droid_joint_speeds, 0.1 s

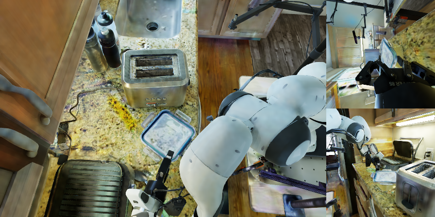R joints 22 59 27 -70 -54 51 68, 482 170 82, -29 -93 -23, 7 22 -97, 62. Camera 494 360 850, 3 -45 -89, -100 -8 0

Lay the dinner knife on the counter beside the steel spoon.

[-0.01, -0.02, 0.02, -0.05, -0.02, 0.01, 0.01, 0.12]
